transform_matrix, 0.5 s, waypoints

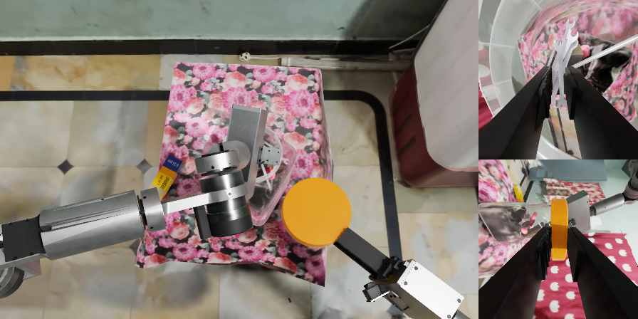R 325 -244 238, 63 78 0, 0 1 100, 19. L 497 -97 195, 38 -16 -91, -90 18 -40, 15. Camera 240 -89 917, 31 3 -95, 1 -100 -3
right matrix: -0.776 0.001 0.631 0.325 0.631 0.005 0.776 -0.244 -0.002 1.000 -0.005 0.238; gripper: 0.019
left matrix: -0.224 -0.900 0.375 0.497 -0.972 0.176 -0.158 -0.097 0.076 -0.400 -0.913 0.195; gripper: 0.015

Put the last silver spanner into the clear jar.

right matrix: -0.776 0.001 0.631 0.325 0.631 0.005 0.776 -0.244 -0.003 1.000 -0.004 0.238; gripper: 0.000
left matrix: -0.225 -0.899 0.376 0.497 -0.971 0.177 -0.158 -0.098 0.075 -0.401 -0.913 0.195; gripper: 0.012
